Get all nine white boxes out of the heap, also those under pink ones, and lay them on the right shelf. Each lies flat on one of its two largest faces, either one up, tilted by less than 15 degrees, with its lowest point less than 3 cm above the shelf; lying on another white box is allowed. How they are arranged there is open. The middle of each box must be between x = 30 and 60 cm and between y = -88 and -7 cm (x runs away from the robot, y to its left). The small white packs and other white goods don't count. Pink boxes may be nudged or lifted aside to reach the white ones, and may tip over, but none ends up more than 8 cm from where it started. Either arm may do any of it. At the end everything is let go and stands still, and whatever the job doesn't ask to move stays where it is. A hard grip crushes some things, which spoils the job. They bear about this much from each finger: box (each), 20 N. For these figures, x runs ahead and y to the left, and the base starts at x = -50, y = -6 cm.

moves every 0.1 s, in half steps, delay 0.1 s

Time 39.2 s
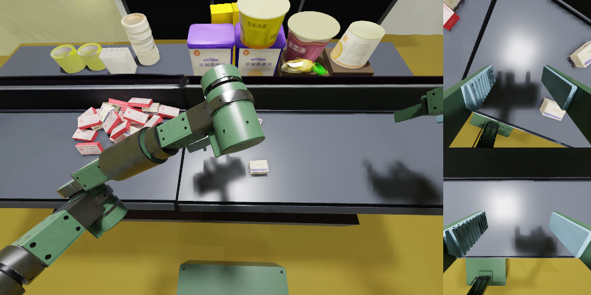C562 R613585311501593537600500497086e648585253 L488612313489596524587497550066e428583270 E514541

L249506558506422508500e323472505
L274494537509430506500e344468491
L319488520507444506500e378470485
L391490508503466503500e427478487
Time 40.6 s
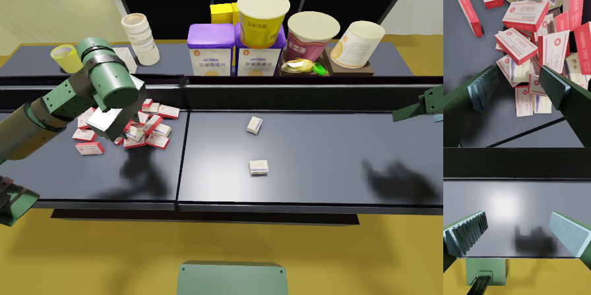C562 R612585312500593537600500498086e648585254 L427613324468594515538498593057e388576269 E514541

L500508500500500500492
L496508501
L496508501
L498508501
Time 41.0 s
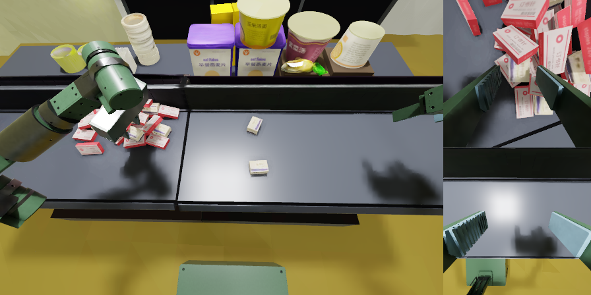C562 R612585312500593537600500498086e648585254 L428615324468594515538499593049e389578269 E514541

L498508501
L496508501
L498504501
hold
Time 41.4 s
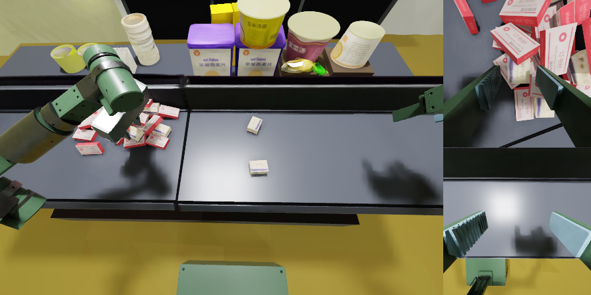C562 R612585312500593537600500498086e648585254 L428616325468594515538498593049e389579269 E514541

Le505508497
Le505508497
hold
hold
